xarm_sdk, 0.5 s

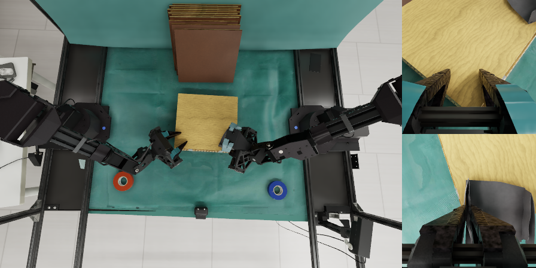R -92 -107 82, 13 44 -89, 94 -35 -4, 3. L -52 72 75, 51 -71 -48, -81 -58 -1, 37. Camera -162 16 794, 17 -2 -98, 0 -100 2
right.set_servo_cartesian([-91.8, -106.6, 81.9, -177.4, -27.5, 68.3])
right.set_gripper_position(43)
left.set_servo_cartesian([-52.4, 72.2, 75.4, -179.3, -61.6, -55.1])
left.set_gripper_position(504)

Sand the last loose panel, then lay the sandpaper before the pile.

right.set_servo_cartesian([-16.7, -111.2, 81.1, -177.2, -27.5, 78.5])
right.set_gripper_position(0)
left.set_servo_cartesian([-53.3, 72.9, 67.9, -178.5, -60.1, -55.8])
left.set_gripper_position(518)
